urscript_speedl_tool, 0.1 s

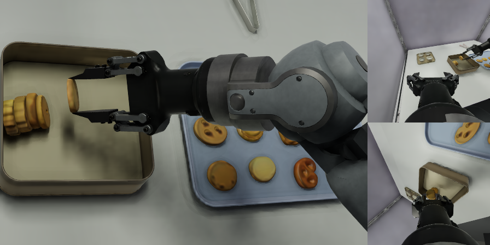R 95 625 311, -67 72 20, 26 47 -84, 39. L -185 530 121, 4 59 81, 100 3 -8, 102. Camera 702, 31 86 40, 94 -34 0

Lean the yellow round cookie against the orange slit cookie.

speedl(in_tool([0.046, 0.053, 0.113, 0.01, 0.04, -0.05]), a=5) # right
rq_move(166) # right
speedl(in_tool([0.000, 0.000, 0.000, 0.00, 0.00, 0.00]), a=5) # left
rq_move(0) # left
